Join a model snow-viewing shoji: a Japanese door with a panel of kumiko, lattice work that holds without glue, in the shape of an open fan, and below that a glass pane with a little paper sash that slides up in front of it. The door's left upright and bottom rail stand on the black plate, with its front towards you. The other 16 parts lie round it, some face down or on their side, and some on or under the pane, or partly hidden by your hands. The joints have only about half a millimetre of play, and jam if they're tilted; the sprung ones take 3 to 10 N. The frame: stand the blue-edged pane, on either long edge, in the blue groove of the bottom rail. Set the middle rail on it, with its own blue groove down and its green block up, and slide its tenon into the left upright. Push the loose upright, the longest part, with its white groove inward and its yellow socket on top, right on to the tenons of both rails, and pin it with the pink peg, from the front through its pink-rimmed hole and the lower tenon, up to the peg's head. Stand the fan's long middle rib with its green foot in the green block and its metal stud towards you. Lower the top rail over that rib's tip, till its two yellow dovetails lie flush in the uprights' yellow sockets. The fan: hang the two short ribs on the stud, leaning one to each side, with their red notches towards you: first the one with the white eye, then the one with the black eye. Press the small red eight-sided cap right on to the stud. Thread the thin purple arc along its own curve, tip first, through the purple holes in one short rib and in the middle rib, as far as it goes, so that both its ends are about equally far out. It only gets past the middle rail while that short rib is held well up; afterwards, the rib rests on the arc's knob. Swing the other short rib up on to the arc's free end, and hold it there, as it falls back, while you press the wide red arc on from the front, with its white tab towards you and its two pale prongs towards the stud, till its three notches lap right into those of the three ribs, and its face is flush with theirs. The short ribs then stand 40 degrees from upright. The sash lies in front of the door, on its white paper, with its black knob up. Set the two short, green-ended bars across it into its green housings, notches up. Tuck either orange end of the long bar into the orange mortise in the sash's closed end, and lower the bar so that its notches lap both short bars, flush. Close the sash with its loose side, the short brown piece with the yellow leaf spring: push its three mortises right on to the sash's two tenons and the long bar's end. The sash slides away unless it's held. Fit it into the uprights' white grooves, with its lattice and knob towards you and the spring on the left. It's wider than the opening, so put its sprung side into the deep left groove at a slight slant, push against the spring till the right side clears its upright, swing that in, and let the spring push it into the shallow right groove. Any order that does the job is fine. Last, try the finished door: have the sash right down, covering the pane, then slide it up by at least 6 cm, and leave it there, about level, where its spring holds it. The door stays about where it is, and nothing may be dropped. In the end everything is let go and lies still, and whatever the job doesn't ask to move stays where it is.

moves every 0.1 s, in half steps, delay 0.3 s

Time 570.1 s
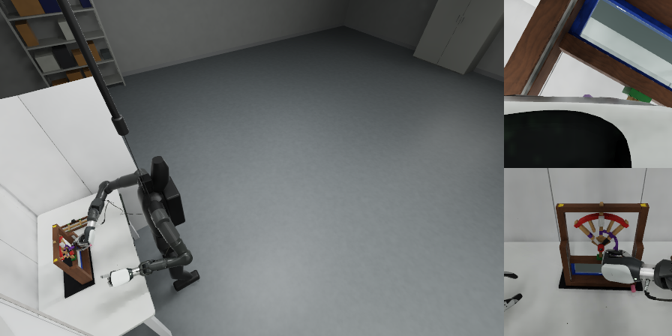C546 R204883438412526460548549428016e223859546 L278883393412544517455433441045e386901428

R500494500510498507490e486450488
R500494500510500507490e486442486
R497492501510500509490
R500494500512498508490
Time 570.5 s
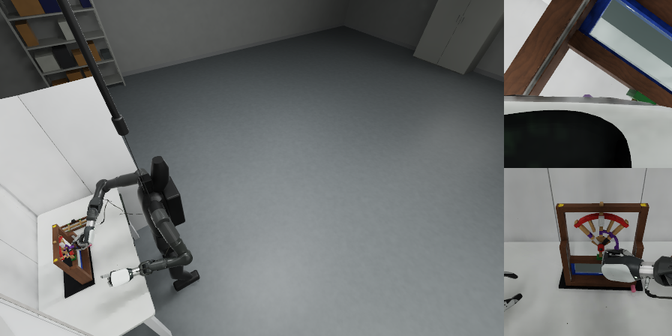C546 R204883439412526461547555431016e221853545 L278883393412544517455433441045e386901428

R501494498510498507490
R501494498510498507490e493448481
R501494498510500507490e495440479
R498494499507500507490
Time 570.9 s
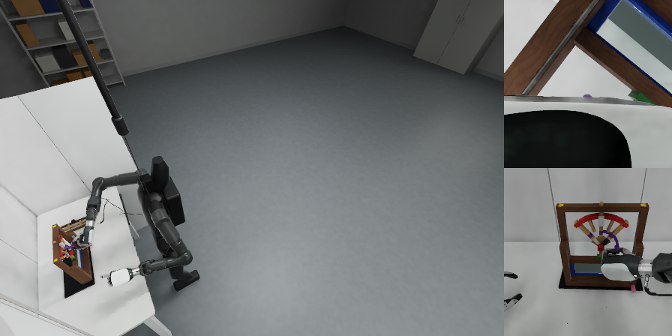C546 R203882439410524463544562435016e219845543 L278883393412544517455433441045e386901428

hold
hold
hold
hold
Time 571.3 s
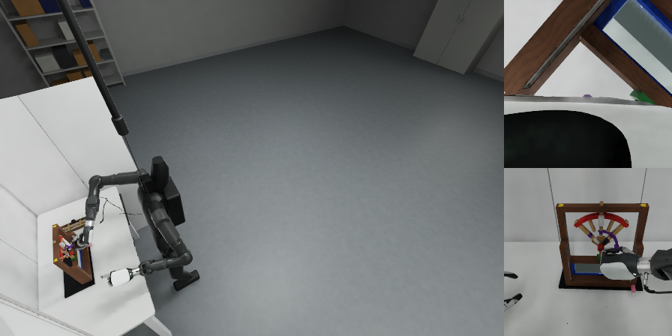C546 R204881439410523464542565437016e218838540 L278883393412544517455433441045e386901428

R499500502505500503490
R499498502508500506490
R499496502513500506490
R499494502513500506490e501444477
R501494498512498508490e503438473
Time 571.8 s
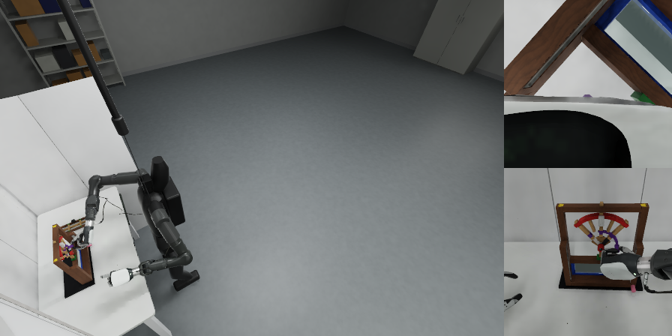C546 R203881439409523464541568439016e218836539 L278883393412544517455433441045e386901428

R501490498512498511490
R501492498513498509490
R501494498512498508490
R501494498512500508490e510448471
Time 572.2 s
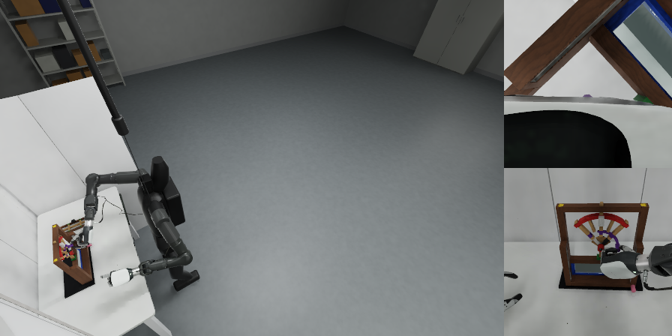C546 R203879439408522466538574444016e219828536 L278883393412544517455433441045e386901428

R501494498512500508490e513440466
R499490497515498510490
R501494498513498509490
R501494498512498508490
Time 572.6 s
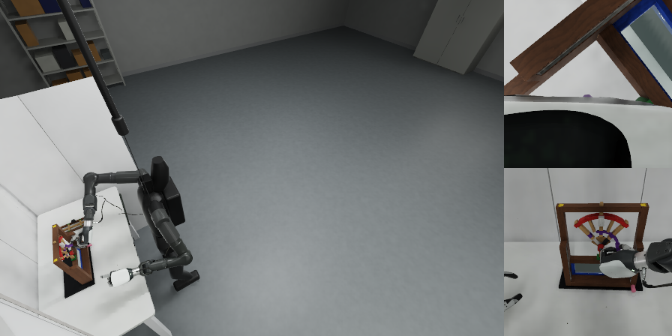C546 R203878439407520468535579450016e220822532 L278883393412544517455433441045e386901428

R503494499513500506490e518452469
R501494498513500506490e523444462
R499492497512498511490
R501496498508498506490
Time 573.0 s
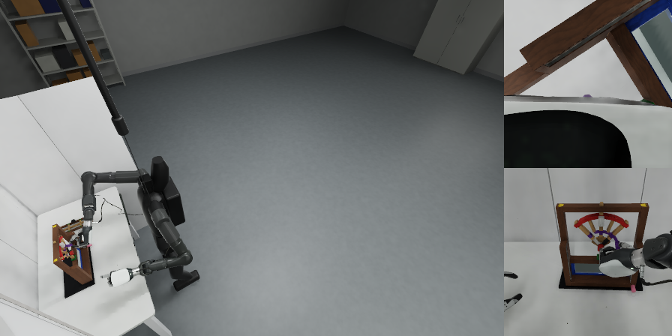C546 R204877439407520470532584456016e222815527 L278883393412544517455433441046e386901428

Re507486490
hold
hold
hold
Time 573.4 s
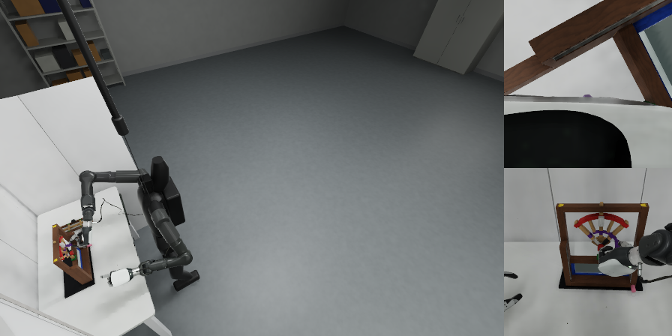C546 R204876439406517470529587460016e225809523 L278883393412544517455433441046e386901428

hold
R500498500505500503490
R499496497508500506490
R501494498510500507490
R501496498510500507490e528460466
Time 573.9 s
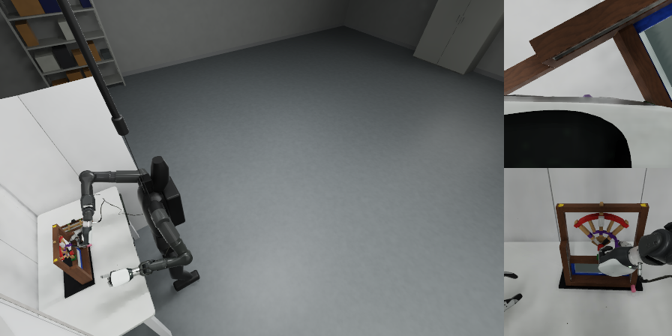C546 R204876439406517470528588461016e226807522 L278883393412544517455433441046e386901428

R501496498510498507490e534454460
R501494498513498509490
R503494499512500508490
R501496498512500508490
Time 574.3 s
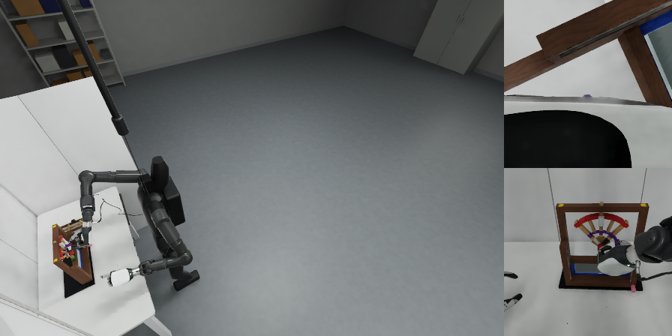C546 R204875439405515471525591467016e229803518 L278883393412544517455433441046e386901428

R500496500512500508490e533468465
R501496498511500505490e538466461
R501494498512498508490
R500496500512498508490
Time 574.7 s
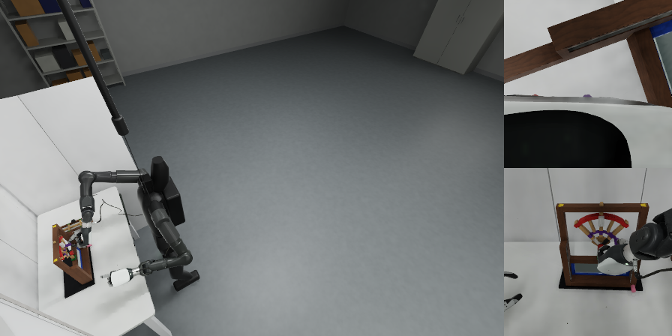C546 R204874438405514473521594473016e233798513 L278883393412544517455433441046e386901428

R501496498512500508490
R503496499511500505490e528484473
R504496498511500505490e531482472
R501496498512498508490
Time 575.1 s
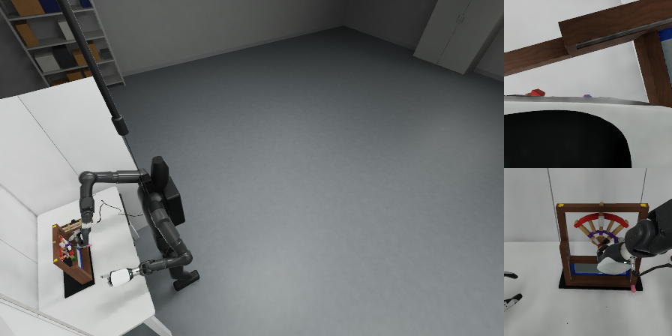C546 R204873438404511473517596480016e239793508 L278883393412544517455433441046e386901428

R502496497512498508490
R501496498510500507490
R501496498510500507490
R501498498511500505490
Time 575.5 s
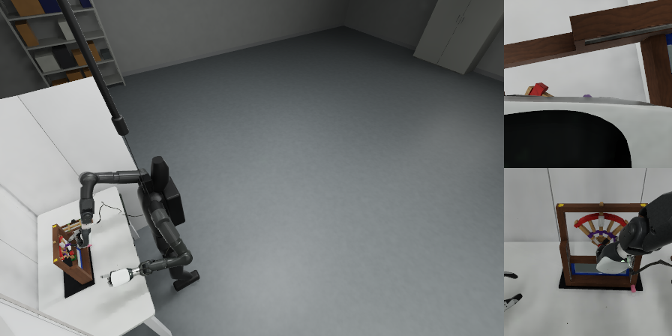C546 R205872437404509473513598486016e243791504 L278883393412544517455433441046e386901428

R501496498508500503490e525490481
R502496497e520492485
hold
hold
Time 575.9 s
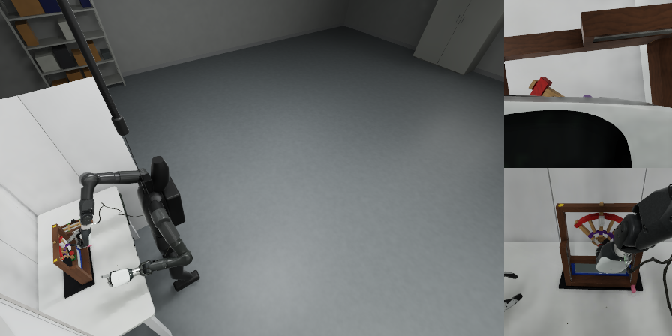C546 R205871437404508474511599492016e246790501 L278883393412544517455433441046e386901428

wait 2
R501496498
R502494497
R502496497
R501496496
R502498497
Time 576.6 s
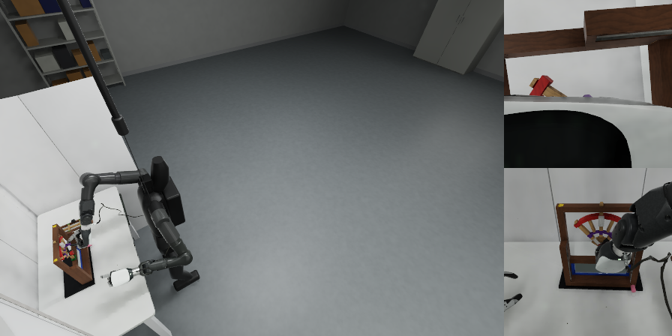C546 R205870437404508474510599493016e248789500 L278883393412544517455433441046e386901428

R502498497
R502496497
R501496496
R501498496
R501498498
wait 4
R501498498497500501514
hold
hold
R496504507503502499495
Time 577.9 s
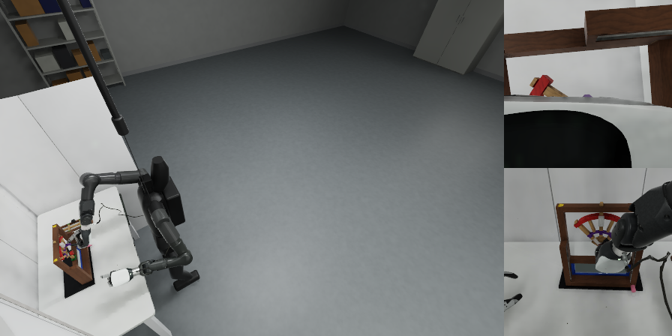C546 R205870437404508474510599493016e248789499 L278883393412544517455433441046e386901428

R492510512504502501494
R493508510
R494506508
R497504505
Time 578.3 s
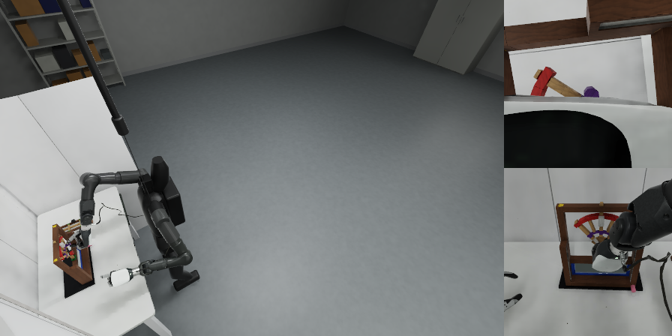C546 R206869435404507473510599491019e249788499 L278883393412544517455433441046e386901428

R497502505
R497502508503500499516
R496502509503500499516
R497500508502500501508
hold
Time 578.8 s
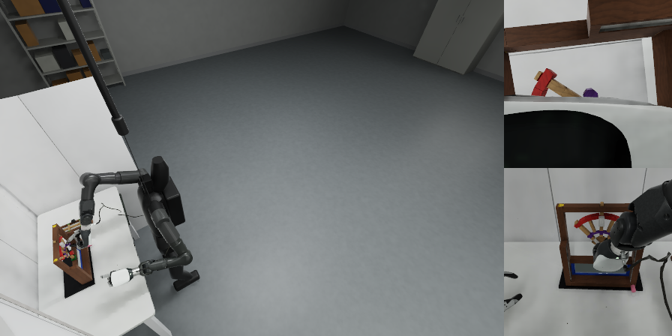C546 R206869435404507473510599492020e249788500 L278883393412544517455433441046e386901428

R514498500
R526496501
R523496498
R525496495
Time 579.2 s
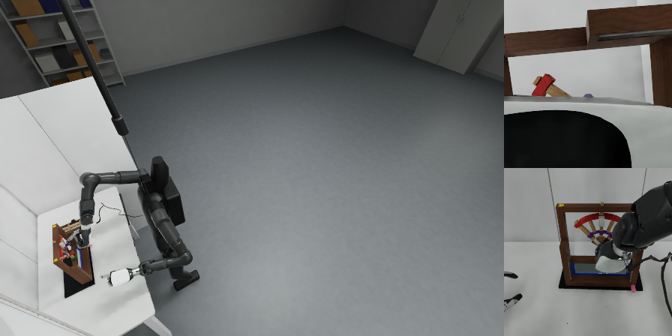C546 R205870437404507473509599493025e249788500 L278883393412544517455433441046e386901428

R524496500
R526496501
R524496500
R523496498
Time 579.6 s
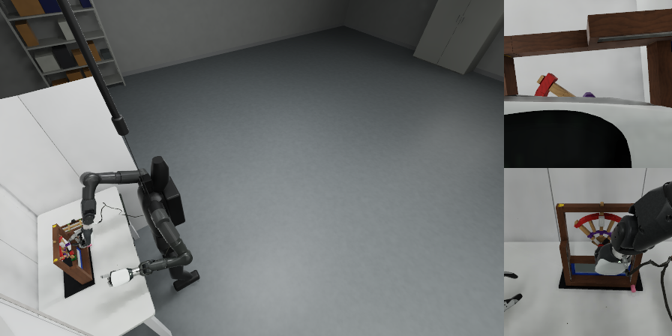C546 R209870438404507474509599493025e250787500 L278883393412544517455433441046e386901428

R523496498e519488493
R523496498e520488492
R515496496
R508496496
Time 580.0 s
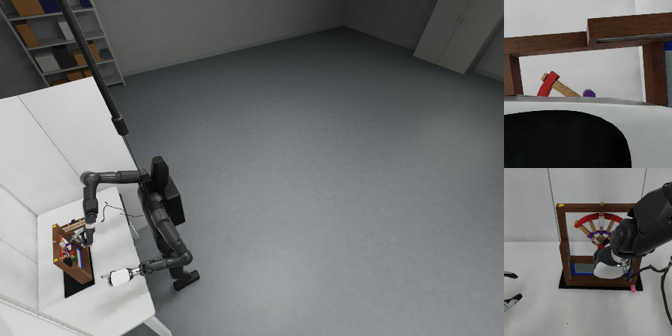C546 R212870439404508474510599493025e251786500 L278883393412544517455433441046e386901428

R504498498
R504498498
R505498496
R503498495
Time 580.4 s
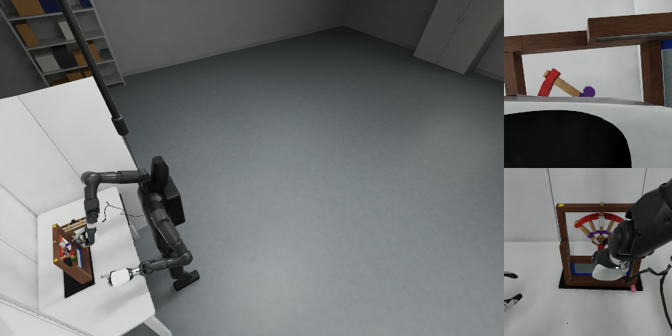C546 R214869439404507473509599494025e253785499 L278883393412544517455433441046e386901428

R502498497
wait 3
R509508518492508490500
R515518539486516481500
R522524553485518476505
R524528557485520473505
R529528558485520473505
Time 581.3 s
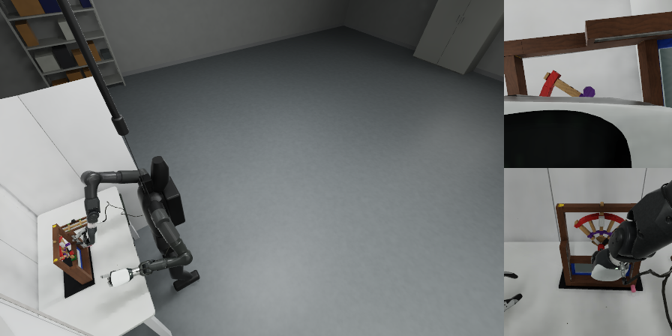C546 R215869442403511478514598487025e251784501 L278883393412544517455433441046e386901428

R529526558486520474505
R529524558487520472505
R527520557486522471500e450518560
R521516558487522472505e448522566
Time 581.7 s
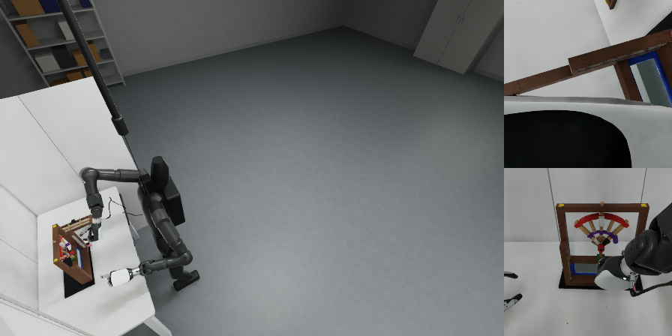C546 R220874452404525490527593474027e244785510 L278883393412544517455433441046e386901428

R520516557487524472505
R516514554486524474505
R513512552486524474500
R507512553488526475505
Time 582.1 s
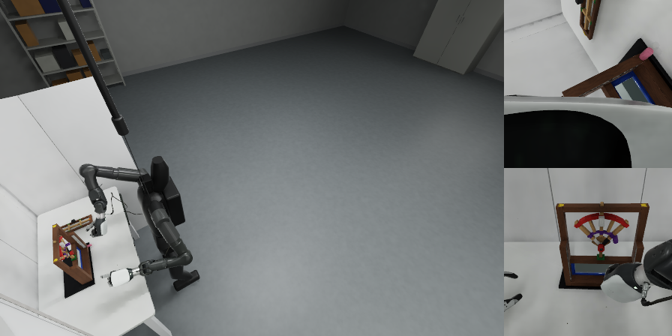C546 R224877463409542501538584460028e237787520 L278883393412544517455433441046e386901428

R501510552488526475500
R496510548487526477505
R493510546488526478500
R492510540490526476500e474534571
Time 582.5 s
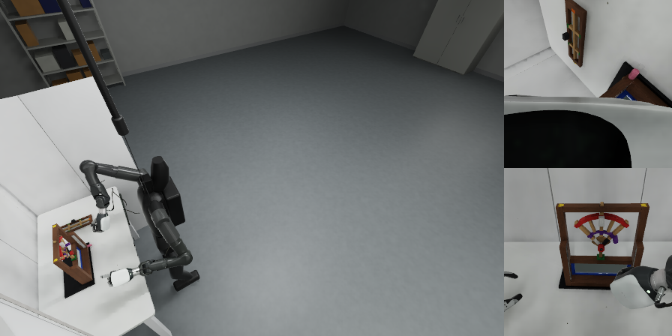C546 R225878472418556512542573446029e232790531 L278883393412544517455433441046e386901428

R488510535488528478500e475538573
R482510531486530478505
R478510529487528479505
R474506524487528479505
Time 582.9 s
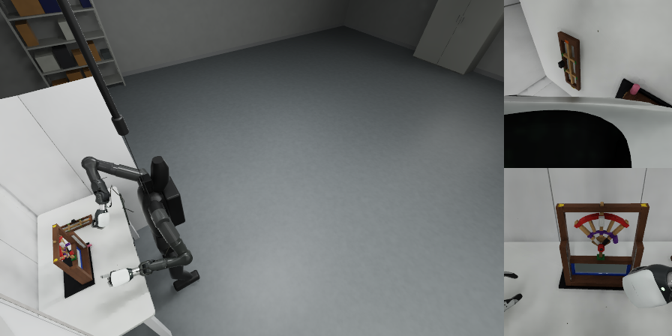C546 R224880480431569521541562433030e228793543 L278883393412544517455433441046e386901428

R469504520486528478500
R464504514485530480505e491536557
R459504514485530483505e490540551
R459504511485530483505
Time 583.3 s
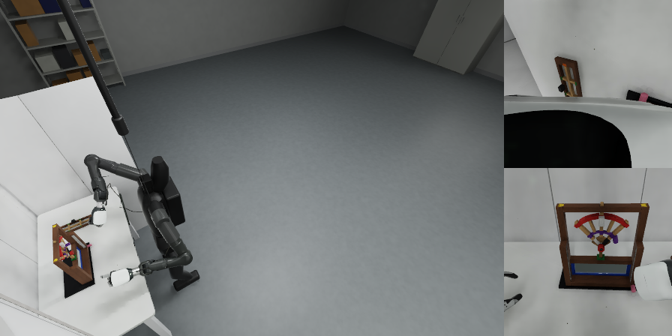C546 R220881485446580527535550421031e225798553 L278883393412544517455433441046e386901428

R458504513485528483500
R454502508482528483500
R449502507482530483500
R447502507482530483505
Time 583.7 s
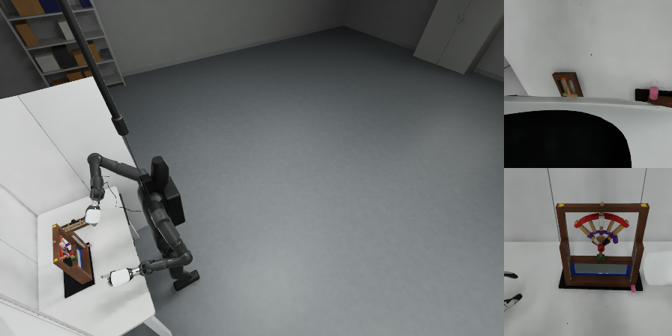C546 R212881487462588528524538411033e224803561 L278883393412544517455433441046e386901428

R447502507484528484505e498536532
R443500510483528486505e496538531
R442504511481530485500
R441506513481530485505
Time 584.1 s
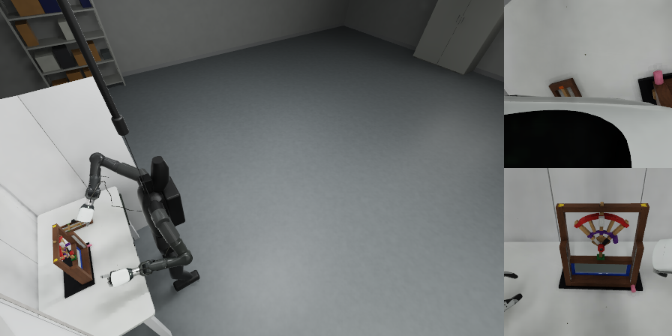C546 R203881487477595523509525404033e224807565 L278883393412544517455433441046e386901428

R441506513481528485500
R437504515483530486500
R434506519483530486500
R436508520482530488500
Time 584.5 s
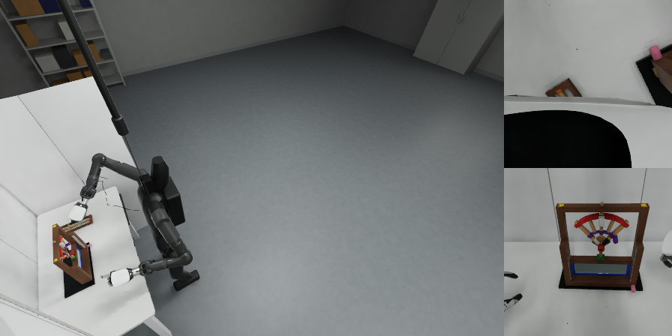C546 R193882489492599513492513401034e223813569 L278883393412544517455433441046e386901428

R437512522482530488500
R437516525485530487500e497538512
R437518525485530487500e496540509
R441522527483530486500
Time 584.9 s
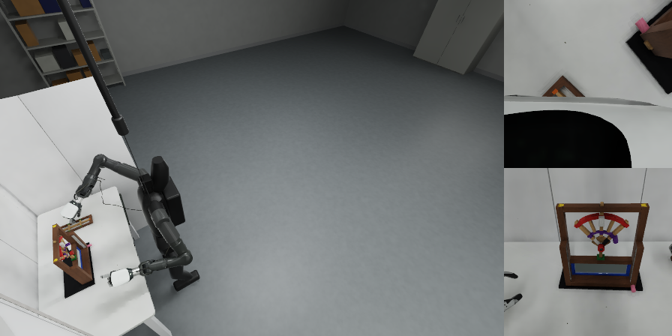C546 R181883491503600502473503404034e223817571 L278883393412544517455433441046e386901428

R441526530483530486500
R443530531486530486500
R445532531486528486500
R450538531486528486500
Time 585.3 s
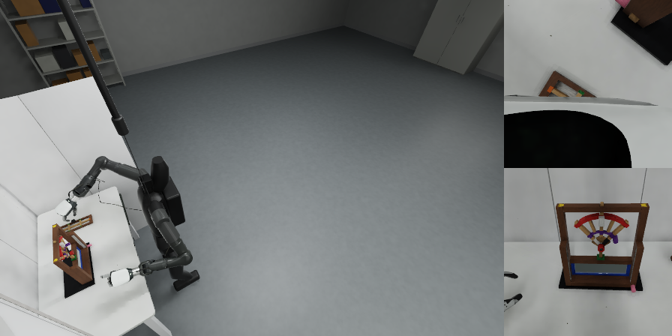C546 R169885496512599488453495412034e222823572 L278883393412544517455433441046e386901428

R452540532486530486500
R455548535487530484500
R458552534490528483500
R475536522495518489500
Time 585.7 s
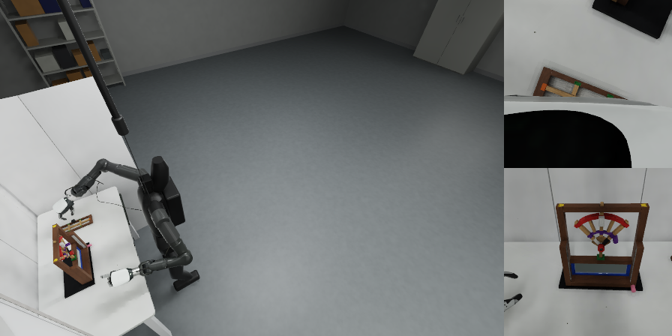C546 R159891502518595475435493424034e222829571 L278883393412544517455433441046e386901428

R482536519494516491500
R484536516492516490500
R482540519495516489500
R490528515497510493500
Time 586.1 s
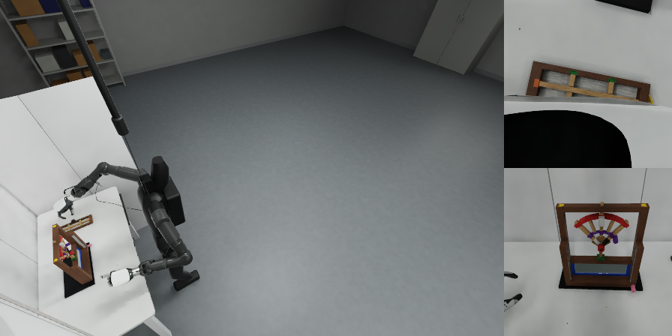C546 R153898506522591466424494435034e221835569 L278883393412544517455433441046e386901428

R494522508497508493500
R497522505497508493500
R497524505497506493500
R498522506497506493500
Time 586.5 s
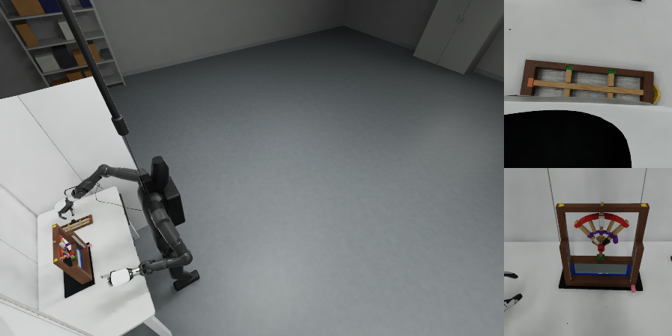C546 R151903509524589461419497442034e221839567 L278883393412544517455433441046e386901428

R497520508498506496500
R497518505498506496500
R497520505498506496500
R498514503
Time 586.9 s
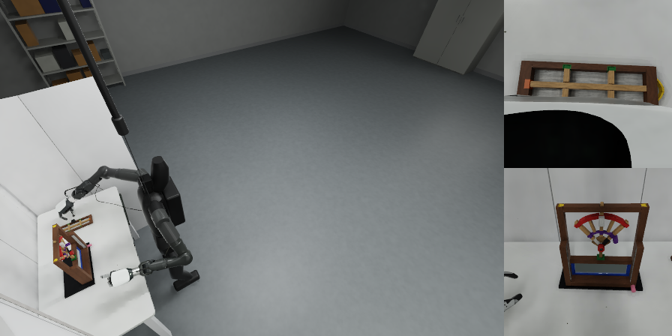C546 R150906509526587459416499445034e221841566 L278883393412544517455433441046e386901428

R501510503
R501504503
hold
hold
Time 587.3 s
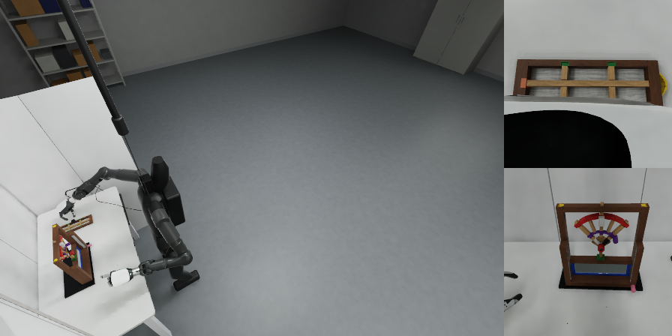C546 R149908510526587457415500448034e221843565 L278883393412544517455433441046e386901428

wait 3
R501516498
R502528497
R505534496
R505528496
R502516497
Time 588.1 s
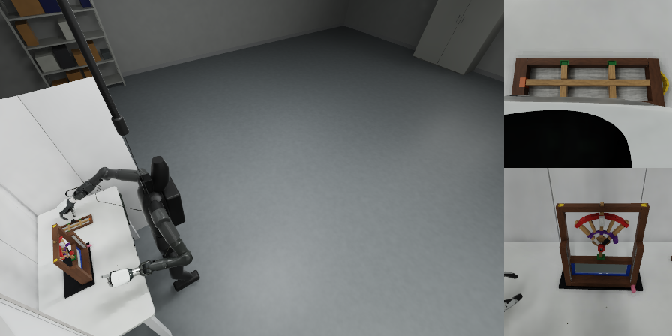C546 R149911510526587457415499448035e221844565 L278883393412544517455433441046e386901428

R501512498
R499514497
R502516497
R502516497502500501493
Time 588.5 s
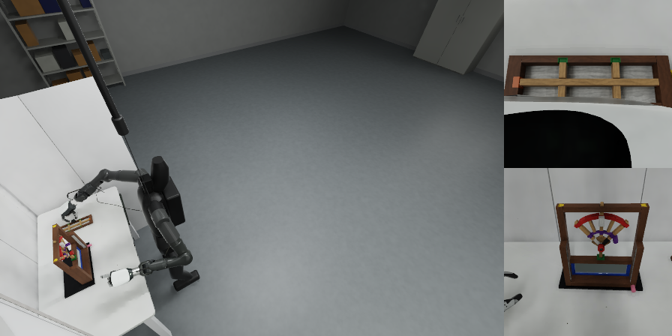C546 R150914509526586457415500448035e221847563 L278883393412544517455433441046e386901428

R499516497502500501493
R498512499
R499508502
hold
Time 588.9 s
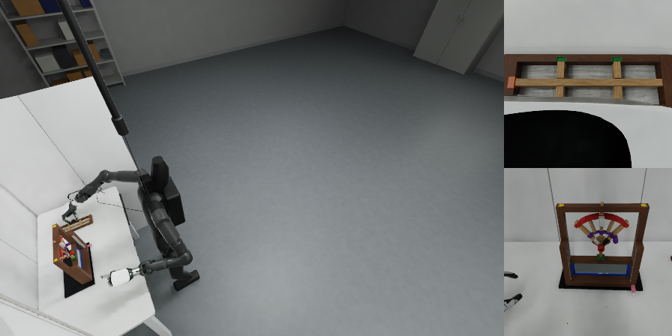C546 R150917509526586457414500448035e221848562 L278883393412544517455433441046e386901428

hold
hold
R499502497500498500468
R501502498500498500468
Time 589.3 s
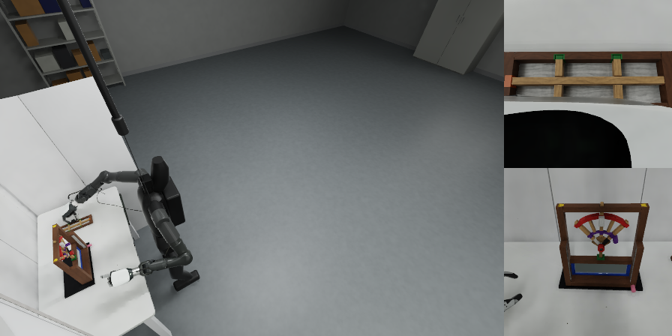C546 R150918509526586457414500449034e221849562 L278883393412544517455433441046e386901428

R500502500500500500483
R500502500501500498483
R500500500501500498483
hold
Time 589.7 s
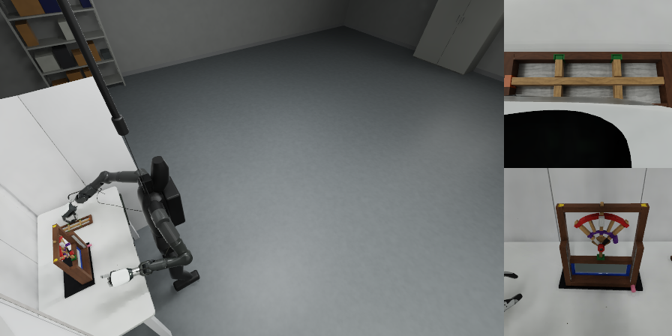C546 R150918509526586457415499448021e221849561 L278883393412544517455433441046e386901428

hold
hold
hold
hold
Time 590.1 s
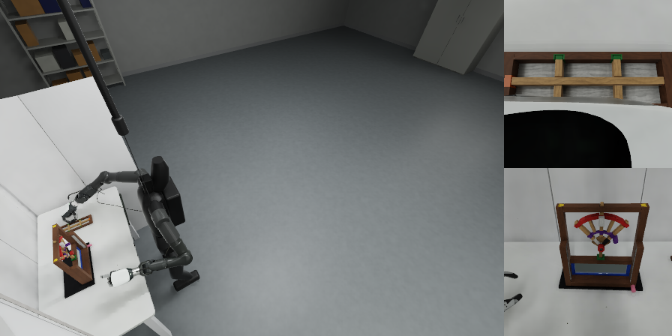C546 R150918509526586457415500448021e221849561 L278883393412544517455433441046e386901428

hold
R501484503
R499468504
R503436499
R499406494498498503490
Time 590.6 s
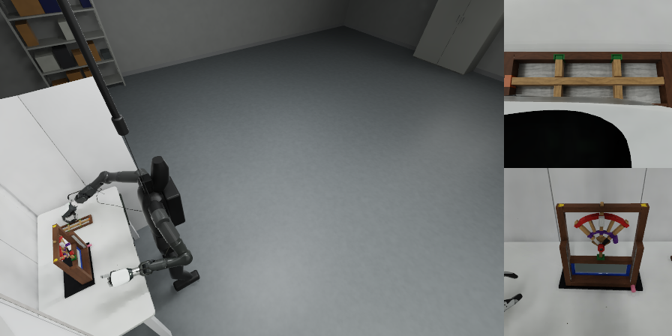C546 R150918509527586457415500448021e221848562 L278883393412544517455433441046e386901428

R512384482497488508490
R527380475500480507490
R547390474504474508490
R556396478506470509490
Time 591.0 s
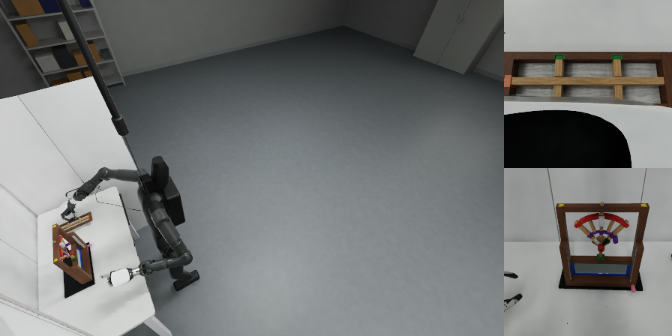C546 R153906508529587460416502445021e221840566 L278883393412544517455433441046e386901428

R564410483509470511490
R567422490512470515490
R569440491513470516490
R567452494515472517490
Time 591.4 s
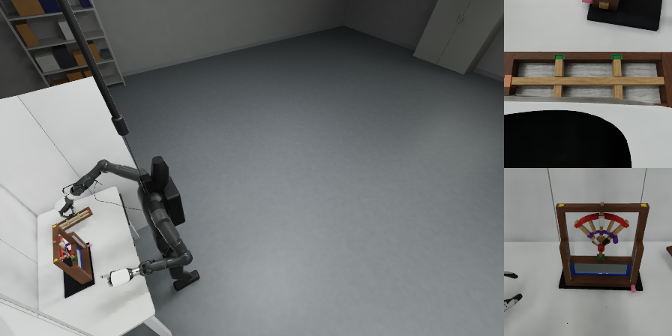C546 R164889505532590472429504430021e223827573 L278883393412544517455433441046e386901428

R561464495515474517490
R560470497515474517490
R555476496515474520490
R554482495514474522490e509490518
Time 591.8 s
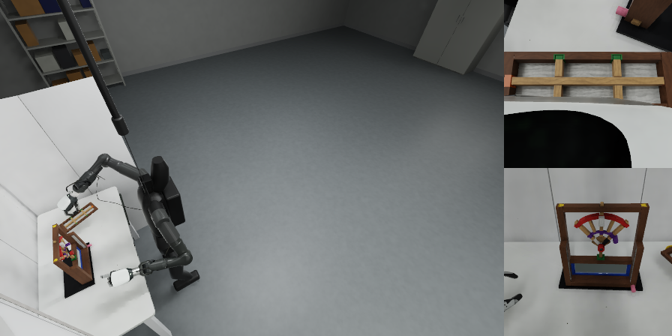C546 R178882504527596489443507418021e225819578 L278883393412544517455433441046e386901428

R553488493512474522490e509498516
R552492491510474521490
R551498489508474520490
R549504488510474521490
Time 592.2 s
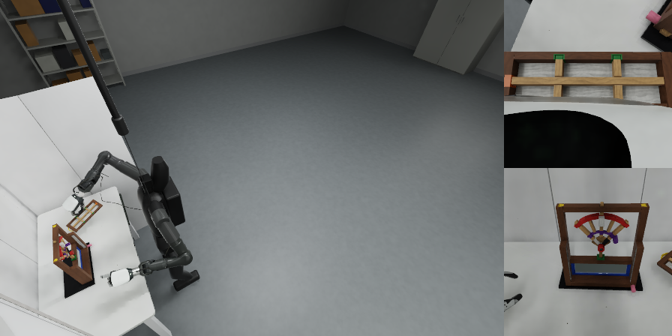C546 R188879503512599505458510410021e227816581 L278883393412544517455433441046e386901428

R551504481507474522490
R550504476504472522490
R552506470503470521490e492530497
R553510468501470520490e491542496
